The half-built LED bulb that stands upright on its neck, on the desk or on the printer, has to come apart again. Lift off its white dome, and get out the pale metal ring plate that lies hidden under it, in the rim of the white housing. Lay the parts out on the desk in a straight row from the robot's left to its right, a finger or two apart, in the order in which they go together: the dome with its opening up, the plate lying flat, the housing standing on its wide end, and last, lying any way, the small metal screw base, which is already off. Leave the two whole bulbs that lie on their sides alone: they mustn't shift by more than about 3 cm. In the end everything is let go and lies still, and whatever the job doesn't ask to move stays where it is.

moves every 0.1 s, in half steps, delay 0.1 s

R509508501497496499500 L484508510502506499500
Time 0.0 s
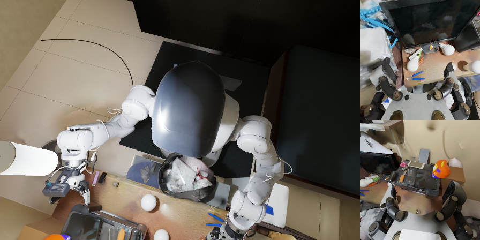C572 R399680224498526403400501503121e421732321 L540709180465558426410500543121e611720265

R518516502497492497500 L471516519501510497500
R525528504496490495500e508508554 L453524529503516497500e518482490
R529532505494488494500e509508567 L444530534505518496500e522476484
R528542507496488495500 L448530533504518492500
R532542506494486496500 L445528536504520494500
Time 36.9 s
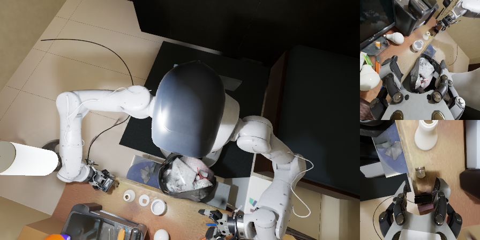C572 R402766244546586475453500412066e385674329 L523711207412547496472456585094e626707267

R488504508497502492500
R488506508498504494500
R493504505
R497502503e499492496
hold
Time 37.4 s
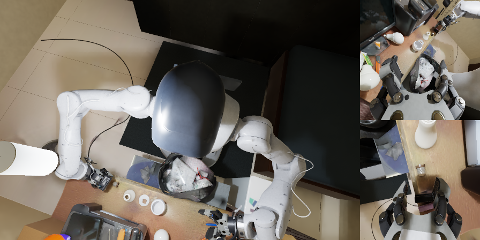C572 R400767246549583473451501413066e385674329 L523711207412547496472456585094e626707267

hold
R503498497
hold
hold
hold
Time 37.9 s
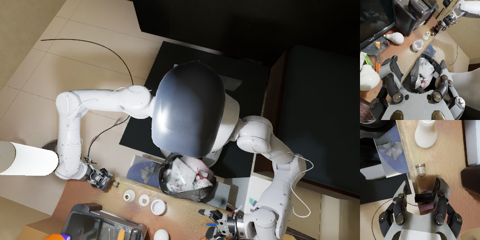C572 R400766246549583473451500413066e385674328 L523711207412547496472456585094e626707267

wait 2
R511512494
R519524487
R528538488500498500489
R531546487500498500489
R526544491502498499493
R521538493
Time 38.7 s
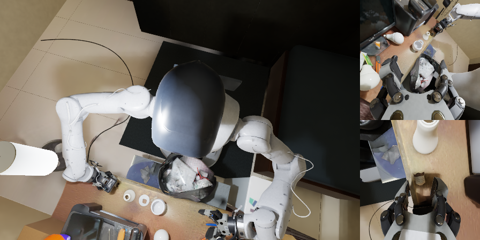C572 R406774241549583472452499412056e385675323 L523711207412547496472456585094e626707267

R509524497503500501460
R503512503503500501460
R498508507503500501464
R499508509503500501480e501490491
R497494510503500501480e500486500
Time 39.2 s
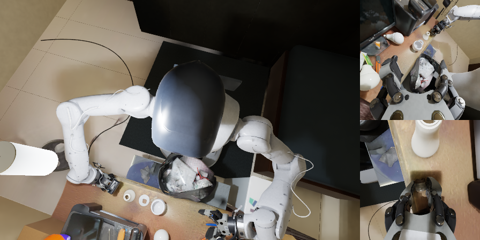C572 R407776240549582471451499413028e386675321 L523711207412547496472456585094e626707267

R495480510503498501480
R493452505
R492432501
R492436496
R492450496
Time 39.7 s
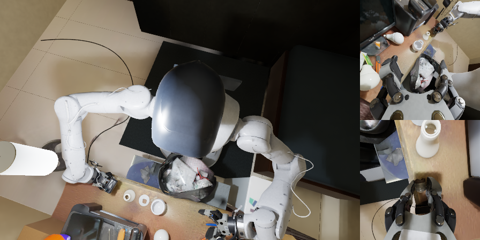C572 R407766242549583474452501412028e385672324 L523711207412547496472456585094e626707267

R496474499
R497490497
hold
hold
R503508484500506500490
R508518468500510500490
